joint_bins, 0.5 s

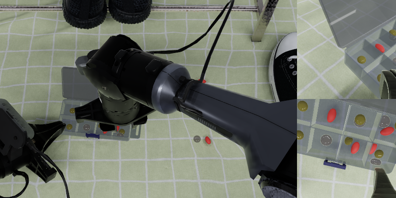R joints 51 120 -92 -3 64 44, 271 24 60, 3 -1 -100, 16 -99 2, 26. L joints -6 112 -10 40 -70 5, 270 144 31, 61 -65 -45, -72 -69 1, 0. Camera 12 -1 714, 42 -3 -91, -1 -100 2

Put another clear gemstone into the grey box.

105 97 181 133 110 31 67 128 128 128 128 128 128 0
